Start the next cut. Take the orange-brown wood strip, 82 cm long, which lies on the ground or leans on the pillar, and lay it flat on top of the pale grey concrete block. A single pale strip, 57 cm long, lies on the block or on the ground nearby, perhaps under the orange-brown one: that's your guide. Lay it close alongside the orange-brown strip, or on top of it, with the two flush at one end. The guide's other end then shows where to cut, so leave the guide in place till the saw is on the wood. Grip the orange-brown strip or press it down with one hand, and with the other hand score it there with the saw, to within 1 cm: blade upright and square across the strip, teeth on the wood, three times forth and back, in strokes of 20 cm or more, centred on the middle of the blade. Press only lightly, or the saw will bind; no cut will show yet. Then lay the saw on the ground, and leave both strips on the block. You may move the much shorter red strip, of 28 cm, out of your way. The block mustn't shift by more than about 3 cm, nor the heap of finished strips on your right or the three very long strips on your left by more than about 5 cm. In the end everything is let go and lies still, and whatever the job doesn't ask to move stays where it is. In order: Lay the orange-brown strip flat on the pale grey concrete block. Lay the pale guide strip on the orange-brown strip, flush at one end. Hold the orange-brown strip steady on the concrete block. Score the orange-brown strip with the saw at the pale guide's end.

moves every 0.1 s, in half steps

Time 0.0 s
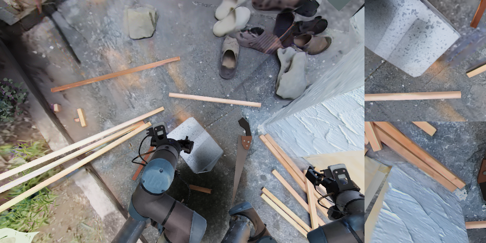C579 R636704242516587547403504524087 L497706275512588547402502520087

L492504509499496498467
L484510516499492498467
L479514524497488497467
L474518530497486497490
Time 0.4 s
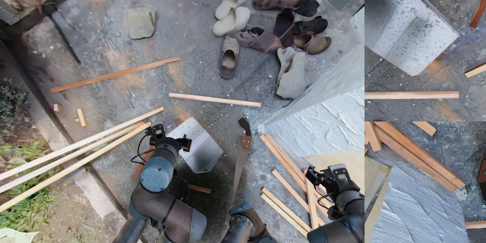C579 R636704242516587547403504524087 L496707277511588547402503517073

L470520531497484497475
L469522534497484497489
L469522534497484497500
L472520530497486497500
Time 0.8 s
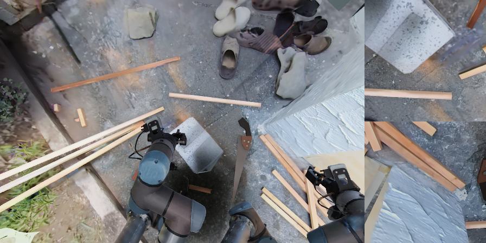C579 R636704242516587547403504524087 L492709281509588546401505511055

L472520530497486497500
L472520530497484497500
L470522531497484497500
L469522534496484495500
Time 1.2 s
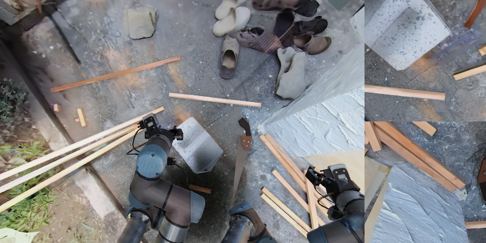C579 R636704242516587547403504524087 L489711284507589546400506505055

L469522534496484495500
L469522534496484495500
L469522534496482495500
L472518530499484496500
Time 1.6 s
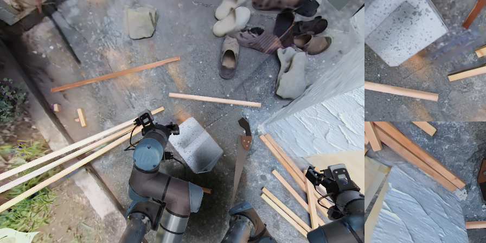C579 R636704242516587547403504524087 L485714288506589545400508498055

L472518530499484496500
L472518530499484496500
L471520533497484497500
L471520533497484497500
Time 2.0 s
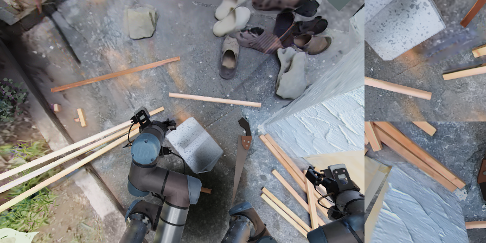C579 R636704242516587547403504524087 L482716292504590544401509491055

L469520534497484497500
L469520534497484497500
L469520534496484495500
L472518530499486496500
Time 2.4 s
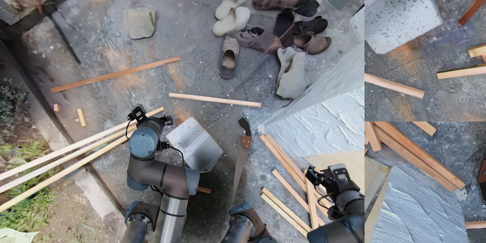C579 R636704242516587547403504524087 L478719296503590543402510484055

L474518530499484496500
L472518530499484496500
L473520532499484496500
L471520533496484495500
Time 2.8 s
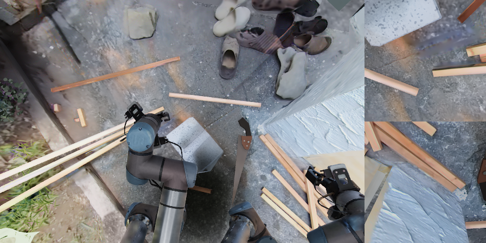C579 R636704242516587547403504524087 L475721299502590543403512479055

L471522533496484495500
L469522534496484495500
L469522534497484497500
L472518530499484496500
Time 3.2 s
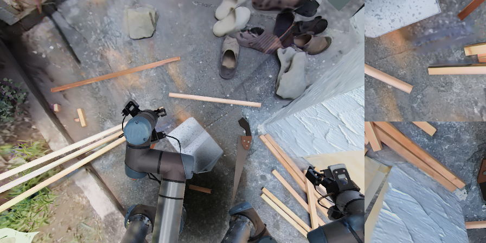C579 R636704242516587547403504524087 L471724303500591541405513471055

L474518530499484496500
L472518530499484496500
L472520530497484497500
L471522533497484497500
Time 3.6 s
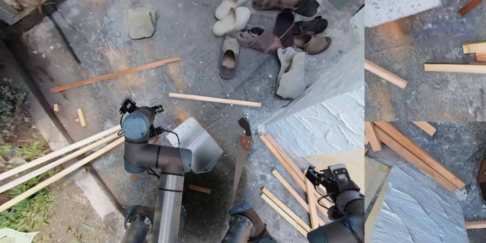C579 R636704242516587547403504524087 L469726306499591540407514466055

L471522533497484497500
L469522534497484497500
L469522534496484495500
L472520530499486496500
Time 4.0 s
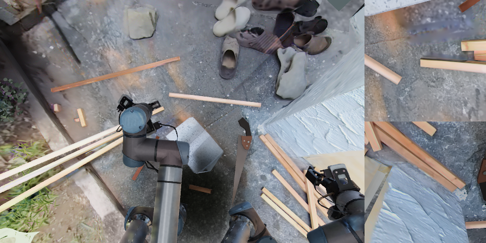C579 R636704242516587547403504524087 L465729310498592539410515459055

L474520530499484496500
L474520530499484496500
L472522530497484497500
L470522531497484497500
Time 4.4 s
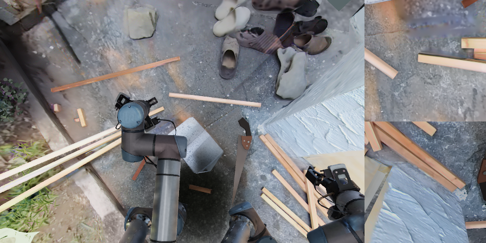C579 R636704242516587547403504524087 L462732314497593538413516453055

L469522534497484497500
L469522534496482495500
L469524534496482495500
L473520528499484496500
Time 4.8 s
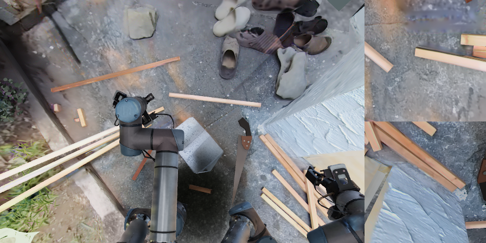C579 R636704242516587547403504524087 L458735318496593536417517447055

L473520528499486496500
L474520530499486496500
L472522530497484497500
L473524532497484497500
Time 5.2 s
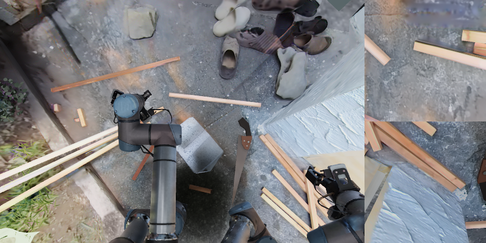C579 R636704242516587547403504524087 L455737321495594535421517442055

L471524533497484497500
L471524533497482497500
L469524534497482497500
L473522528497484497500
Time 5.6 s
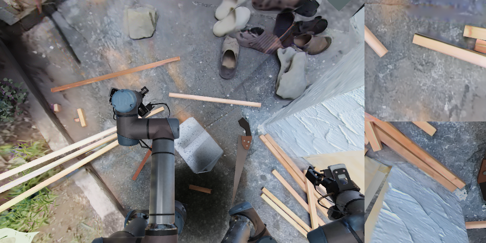C579 R636704242516587547403504524087 L451740325494594533425518436055

L473522528499486496500
L473522528499486496500
L472522530499484496500
L472524530496484495500
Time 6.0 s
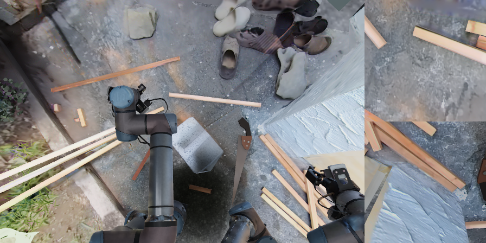C579 R636704242516587547403504524087 L448743328493595532430518431055

L471524533496482495500
L471526533496482495500
L470526531496482495500
L475522527497486497500
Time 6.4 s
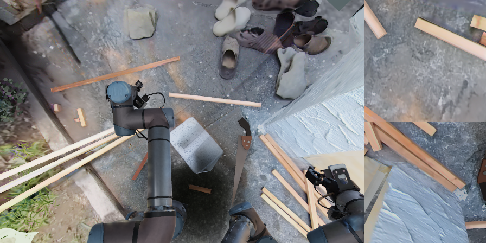C579 R636704242516587547403504524087 L445746332493595530435518426055

L475522527497486497500
L475524527497486497500
L473524528497484497500
L472526530497484497500
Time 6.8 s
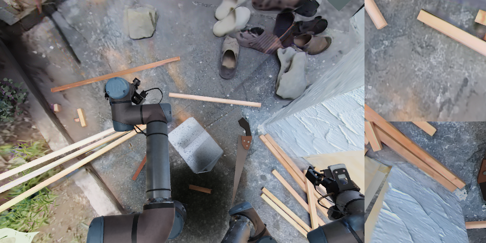C579 R636704242516587547403504524087 L442748335493596528440518422055

L470526531497484497500
L470528531497482497500
L470528531497482497500
L475524525499486496500
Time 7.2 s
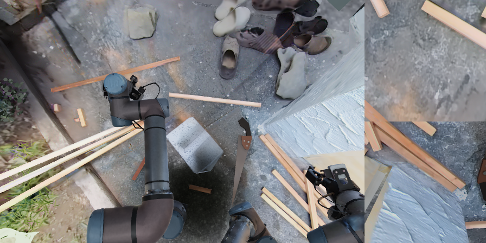C579 R636704242516587547403504524087 L439752338492596527446518418055

L475524525499486496500
L473524526497486497500
L474524530496484495500
L472526530496484495500
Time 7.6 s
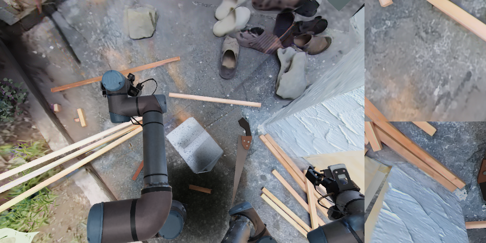C579 R636704242516587547403504524087 L436754342492596525451518415055

L472528530496482495500
L470528531496482495500
L470528531497482497500
L475524527497486497500
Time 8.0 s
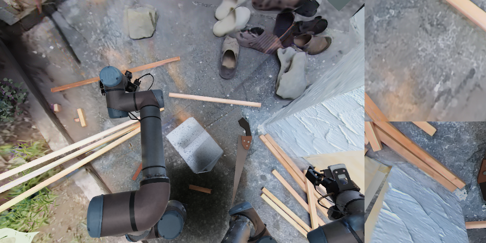C579 R636704242516587547403504524087 L432758345492597523458518411055

L475524527497486497500
L475524525497486497500
L473526528497484497500
L473528528497484497500
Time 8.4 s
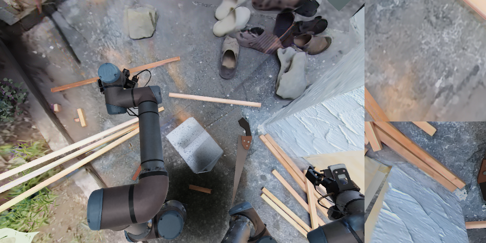C579 R636704242516587547403504524087 L429760348492597521463517409055

L472528530497482497500
L472530530497482497500
L472530530496482495500
L477526525499486496500
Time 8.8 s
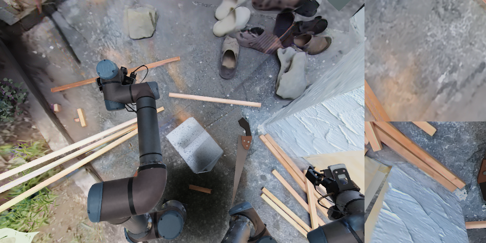C579 R636704242516587547403504524087 L426764352492598520470516406055

L477526525499486496500
L477526525499486496500
L475526527497484497500
L473528528496484495500
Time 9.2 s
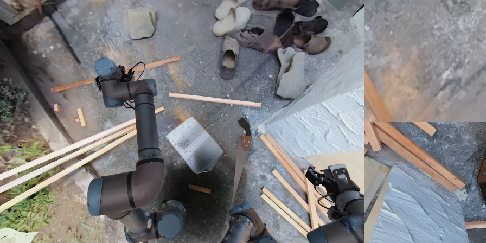C579 R636704242516587547403504524087 L423767355492598518476516404055

L472530530496482495500
L472530530496482495500
L472530530496482495500
L477526525497486497500
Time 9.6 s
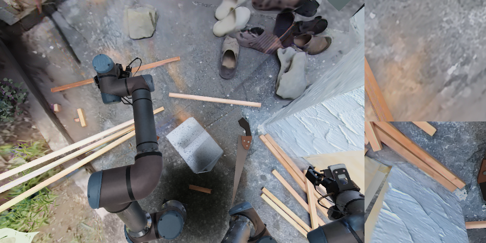C579 R636704242516587547403504524087 L420770358493598516484515403055

L477526525497486497500
L477526525497486497500
L475528525497484497500
L473530528497484497500
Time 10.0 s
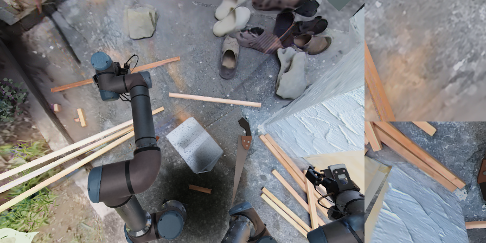C579 R636704242516587547403504524087 L417773361493599515490514402055

L472530529497482497500
L472532530496482495500
L472532530496482495500
L477526525497486497500
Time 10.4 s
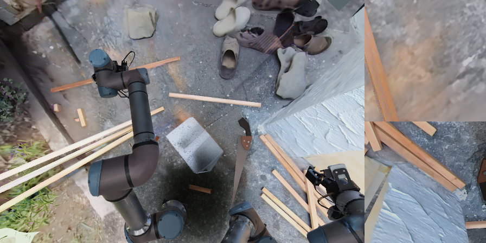C579 R636704242516587547403504524087 L414776365494599513497513401055

L479526524497486497500
L477528525497486497500
L475530525497484497500
L473532528498484494500
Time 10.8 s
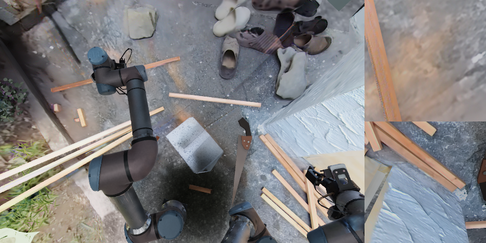C579 R636704242516587547403504524087 L411779368494599511503512401055

L473532528498482494500
L473532528496482495500
L473532528496482495500
L478526522497486497500
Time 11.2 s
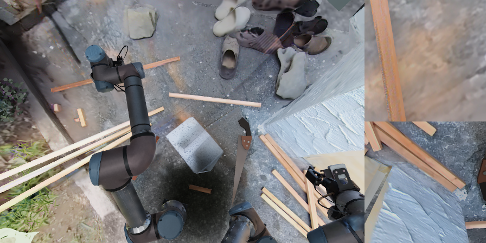C579 R636704242516587547403504524087 L408783371496599510511510401055

L478528522497486497500
L479528524497486497500
L477530525497486497500
L475532527497486497500
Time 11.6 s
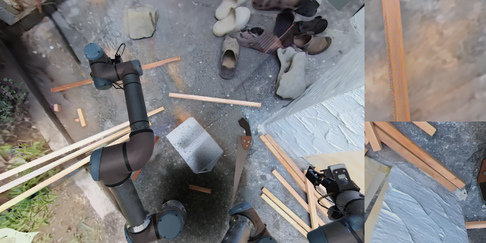C579 R636704242516587547403504524087 L406786374497600509516509402055

L473532528497484497500
L473534528497484497500
L473534528497484497500
L479530524499486496500
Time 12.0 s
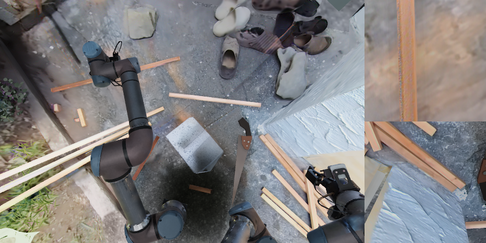C579 R636704242516587547403504524087 L403790377497600507523508403055

L478528522499490496500
L479526520499494498500
L481524519
L483522518
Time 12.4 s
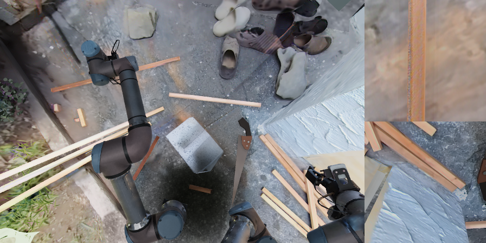C579 R636704242516587547403504524087 L400792380498600507526507404055

L484522516
L486520515
L485518513
L487518513
